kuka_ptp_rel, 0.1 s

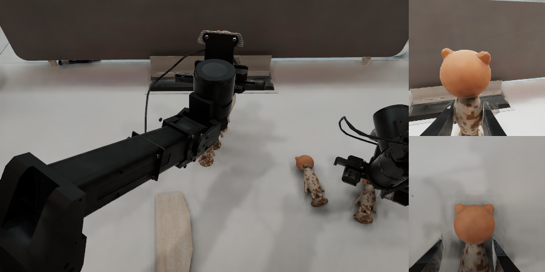R joints -2 115 78 -35 6 25, 433 -342 25, 28 -13 -95, -47 -89 -1, 53. L joints -35 139 114 22 -27 -1, 617 -32 218, 98 -16 -8, -16 -99 1, 28. Camera 71 8 603, 66 0 -75, 0 -100 0

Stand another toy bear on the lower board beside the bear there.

R: PTP_REL {A1 -0.95, A2 5.24, A3 8.83, A4 -9.32, A5 -2.47, A6 -0.82}
R: GRIP(54.1)
L: GRIP(0.0)
